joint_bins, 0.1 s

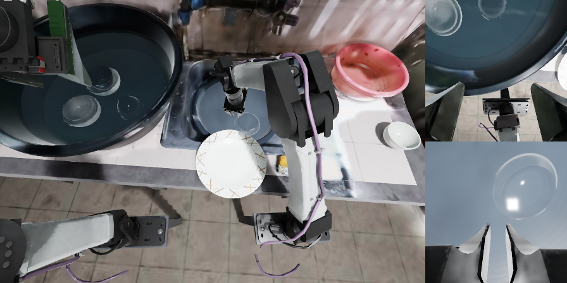R joints 20 136 93 -37 19 36, 428 -113 134, 26 -26 -93, -33 -93 17, 19. L joints 11 86 111 -88 6 10, 277 273 505, 46 -1 -89, -1 -100 1, 87. Camera 42 4 752, 39 -2 -92, -2 -100 2

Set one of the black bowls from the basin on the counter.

127 129 128 130 128 128 55 128 128 128 128 128 128 255
